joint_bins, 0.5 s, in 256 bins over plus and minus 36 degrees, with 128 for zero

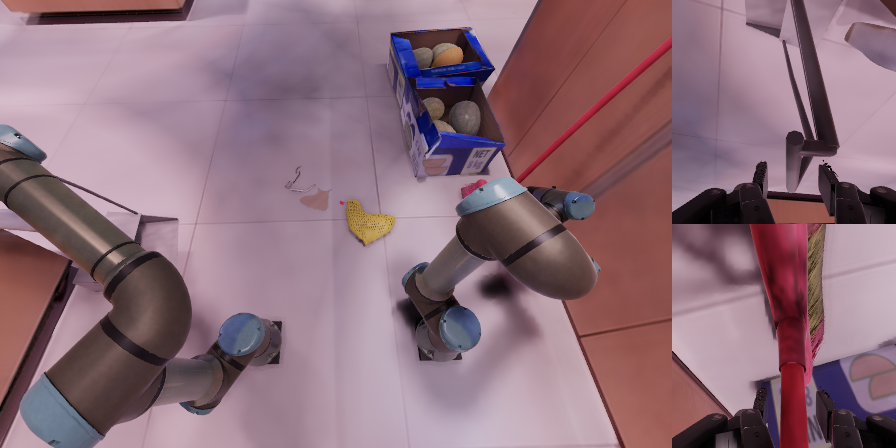R joints 26 -85 127 -152 -52 -43, 487 -616 178, 68 4 -73, 15 97 19, 42. L joints 144 -91 76 -114 -116 28, 341 798 577, 68 21 -70, -29 96 0, 44. Camera -123 37 1065, 48 0 -87, -2 -100 -1

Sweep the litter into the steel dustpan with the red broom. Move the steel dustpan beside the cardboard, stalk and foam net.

130 132 128 123 127 131 6 125 130 131 122 131 126 0
